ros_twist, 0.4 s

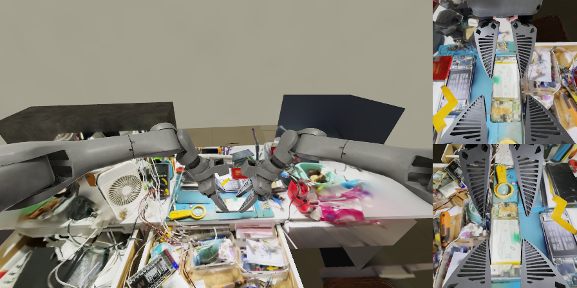R 532 -69 58, -1 48 -88, 100 3 0, 66. L 530 -1 77, 7 -45 -89, -100 -6 -5, 81. Base. Camera 50 25 666, 84 1 -54, 0 -100 -1

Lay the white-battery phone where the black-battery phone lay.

right_twist: {linear: {x: 0.000, y: 0.000, z: 0.000}, angular: {x: 0.00, y: 0.00, z: 0.00}}
right_gripper: {position: 0.055}
left_twist: {linear: {x: -0.001, y: 0.011, z: 0.024}, angular: {x: 0.01, y: -0.01, z: 0.00}}
left_gripper: {position: 0.051}
cmd_vel: {linear: {x: 0.000, y: 0.000}, angular: {z: 0.000}}
